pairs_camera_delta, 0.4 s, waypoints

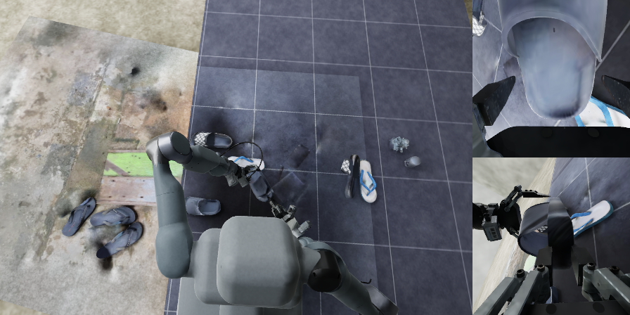R 176 213 1324, -50 -69 53, 63 14 77, 21. L 95 98 1391, 60 20 77, -73 52 44, 101. Camera 1541, 1 -30 -95

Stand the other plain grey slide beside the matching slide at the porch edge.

R: grip=-21 | L: position x=+16 y=+5 z=+19 rotation rx=+0.0 ry=+0.0 rz=+0.0 grip=-40
